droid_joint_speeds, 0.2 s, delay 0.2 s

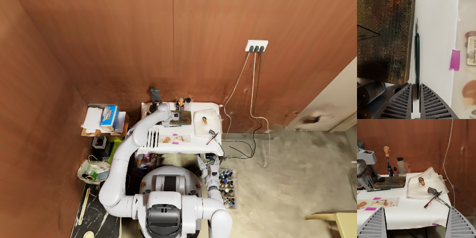R joints -143 5 8 -165 6 -25 8, 355 -247 154, 93 3 -38, 1 -100 -5, 119. L joints -25 -4 134 -42 -60 35 -49, 661 38 30, 18 -3 -98, -98 -9 -18, 14. Camera -115 -44 1391, 52 0 -85, 2 -100 2

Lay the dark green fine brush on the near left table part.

[0.00, 0.00, 0.00, 0.00, 0.00, 0.00, 0.00, 0.01, 0.02, 0.00, 0.00, 0.00, 0.00, 0.00, 0.02, 0.87]
